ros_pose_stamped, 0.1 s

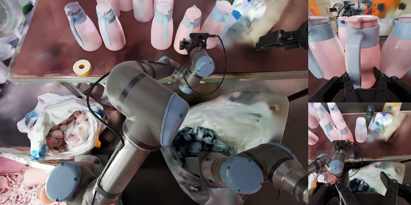R 377 -373 401, 46 -2 -89, -3 -100 0, 87. L 680 -223 117, 90 -1 -43, -1 -100 0, 61. Camera 75 0 750, 34 -2 -94, -3 -100 1
right_pose: {position: {x: 0.3768, y: -0.3728, z: 0.4011}, orientation: {x: 0.971, y: -0.013, z: 0.239, w: 0.005}}
right_gripper: {position: 0.0869}
left_pose: {position: {x: 0.6802, y: -0.2231, z: 0.1170}, orientation: {x: 0.844, y: -0.004, z: 0.536, w: 0.002}}
left_gripper: {position: 0.0608}

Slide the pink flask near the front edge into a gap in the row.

right_gripper: {position: 0.0876}
left_pose: {position: {x: 0.7132, y: -0.2351, z: 0.1149}, orientation: {x: 0.841, y: 0.067, z: 0.535, w: -0.043}}
left_gripper: {position: 0.0610}
